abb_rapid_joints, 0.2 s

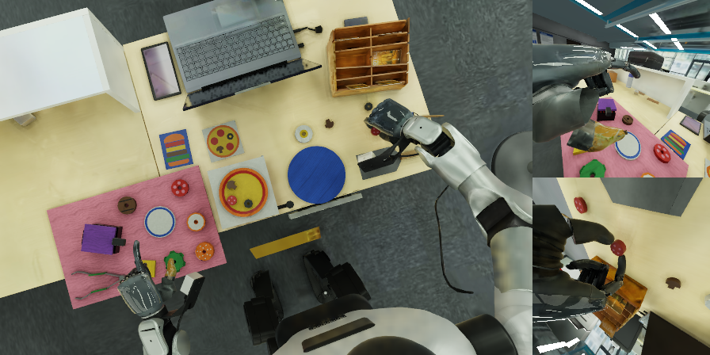R joints -43 -36 49 -62 51 15 -12, 436 -314 45, 1 -1 -100, 85 53 0, 24, tips 28 111 125, 18 142 135, 2 107 74, -20 110 78, -39 109 74. L joints 15 25 -7 -105 -47 30 3, 324 338 190, 69 -27 -67, -70 -47 -53, 96, tips 56 -84 126, 70 -188 119, 28 -105 68, 7 -114 72, -12 -119 68. Camera 348 44 1263, 6 -2 -100, -34 -94 0
T_ROB_R: MoveAbsJ [-43.3,-36.0,48.7,-62.4,50.6,14.7,-11.6], vmax, fine, tool0;
T_ROB_R: g_MoveTo 24.2;
T_ROB_R: Set_thumb [27.8,110.8,124.9];
T_ROB_R: Set_index [18.1,141.6,134.9];
T_ROB_R: Set_middle [2.0,107.1,74.2];
T_ROB_R: Set_ring [-19.5,110.1,77.7];
T_ROB_R: Set_little [-39.5,108.7,74.3];
T_ROB_L: MoveAbsJ [15.0,24.6,-6.8,-105.0,-46.7,30.2,3.4], vmax, fine, tool0;
T_ROB_L: g_MoveTo 96.0;
T_ROB_L: Set_thumb [55.7,-83.6,126.3];
T_ROB_L: Set_index [70.4,-187.9,119.2];
T_ROB_L: Set_middle [28.4,-105.1,67.5];
T_ROB_L: Set_ring [7.3,-114.2,72.0];
T_ROB_L: Set_little [-12.4,-119.3,68.1];

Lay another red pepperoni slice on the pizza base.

T_ROB_R: MoveAbsJ [-42.4,-34.4,48.9,-68.4,49.8,18.9,-7.1], vmax, fine, tool0;
T_ROB_R: g_MoveTo 7.3;
T_ROB_R: Set_thumb [27.8,110.7,124.9];
T_ROB_R: Set_index [18.1,141.8,135.0];
